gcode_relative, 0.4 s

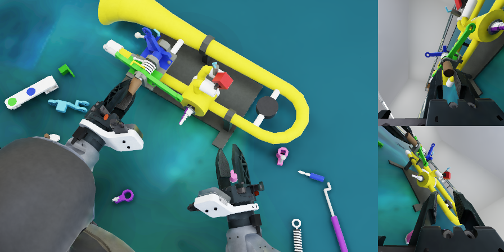R 278 -132 122, 83 54 13, 29 -62 73, 29. L 316 75 137, 99 -15 -2, -7 -37 -93, 18. Camera 6 -175 949, 33 14 -93, 40 -92 0

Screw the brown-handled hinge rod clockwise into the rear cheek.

T1 G91 G1 X0.0 Y0.0 Z0.0 A0.0 B0.0 C0.0 S29.2
T2 G91 G1 X2.4 Y1.3 Z-0.6 A15.6 B-2.1 C-0.3 S0.0
